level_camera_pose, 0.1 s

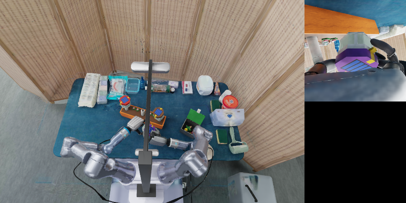R 16 1170 479, -43 36 83, -90 -19 -39, 74, tips -16 85 133, -22 149 134, -28 82 85, -45 82 78, -63 85 72. L -15 1190 504, 69 71 -11, 45 -31 84, 69, tips -2 80 134, 12 143 149, 16 84 79, 34 89 74, 51 88 66. Camera 1331, 2 85 52, 100 -3 0
R504792370457536583410481461074t500500500i500500500m500500500r500500500l500500500 L496798376569571489545469584069t500500500i500500500m500500500r500500500l500500500

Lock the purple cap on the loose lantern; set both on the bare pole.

R504793370457536583410482462028t500499501i500499500 L496797376570571490544468584094t501493505i499508499
